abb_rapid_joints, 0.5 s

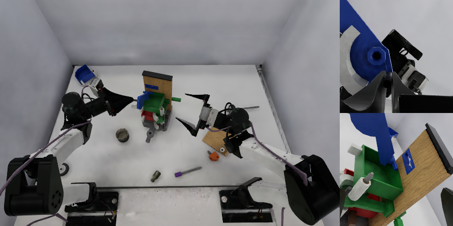R joints 25 72 28 56 -46 -29, 286 -54 255, 33 93 14, 73 -34 60, 92. L joints 0 77 36 40 59 -94, 319 146 262, 53 -85 -1, 8 4 100, 7. Camera -109 9 852, 53 -2 -85, -2 -100 1
T_ROB_R: MoveAbsJ [24.5,72.3,28.0,55.9,-45.6,-28.6], vmax, fine, tool0;
T_ROB_R: g_MoveTo 92.4;
T_ROB_L: MoveAbsJ [0.0,77.1,36.1,39.5,58.5,-93.9], vmax, fine, tool0;
T_ROB_L: g_MoveTo 6.7;

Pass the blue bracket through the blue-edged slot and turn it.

T_ROB_R: g_MoveTo 92.5;
T_ROB_L: MoveAbsJ [-1.2,75.5,38.7,37.1,59.9,-90.6], vmax, fine, tool0;
T_ROB_L: g_MoveTo 0.0;
